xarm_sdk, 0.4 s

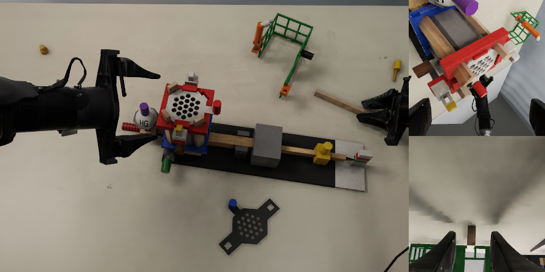R 392 -337 20, 35 66 -66, -89 46 0, 33. L 298 101 203, 36 -74 -57, 80 -6 59, 89. Camera -4 23 705, 44 -2 -90, -1 -100 1
right.set_servo_cartesian([392.1, -337.3, 20.0, -179.6, 48.3, -117.2])
right.set_gripper_position(278)
left.set_servo_cartesian([297.7, 101.2, 202.8, 133.6, 34.8, 54.7])
left.set_gripper_position(760)

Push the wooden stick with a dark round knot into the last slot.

right.set_servo_cartesian([395.2, -335.0, 16.2, -179.9, 48.2, -118.5])
right.set_gripper_position(128)
left.set_gripper_position(766)
